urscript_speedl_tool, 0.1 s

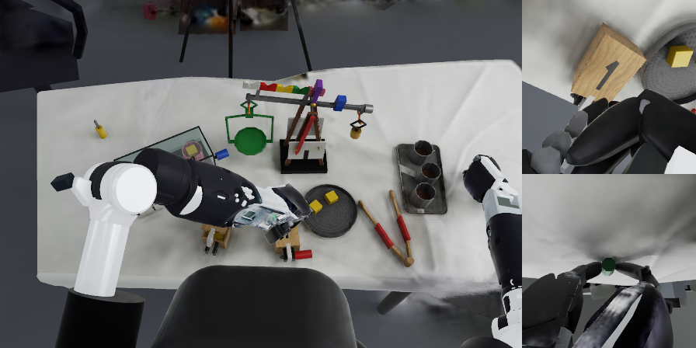R 494 887 473, 45 66 61, -79 -3 61, 14, tips 20 5 147, 12 46 144, 0 30 93, -13 21 91, -33 33 93. L 56 827 329, 22 97 -13, 77 -9 63, 0, tips 17 25 143, 28 51 134, 28 31 78, 40 30 74, 52 32 72. Camera 895, 0 88 48, 100 0 0

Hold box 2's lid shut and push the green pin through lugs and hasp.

speedl(in_tool([-0.092, 0.025, -0.127, -0.04, -0.06, -0.12]), a=5) # right
rq_move(255) # right
set_thumb([0.000, 0.000, 0.000]) # right
set_index([0.000, 0.000, 0.000]) # right
set_middle([0.000, 0.000, 0.000]) # right
set_ring([0.000, 0.000, 0.000]) # right
set_little([0.000, 0.000, 0.000]) # right
speedl(in_tool([0.071, -0.085, -0.116, 0.00, 0.00, 0.00]), a=5) # left
rq_move(255) # left
set_thumb([0.000, 0.000, 0.000]) # left
set_index([0.000, 0.000, 0.000]) # left
set_middle([0.000, 0.000, 0.000]) # left
set_ring([0.000, 0.000, 0.000]) # left
set_little([0.000, 0.000, 0.000]) # left
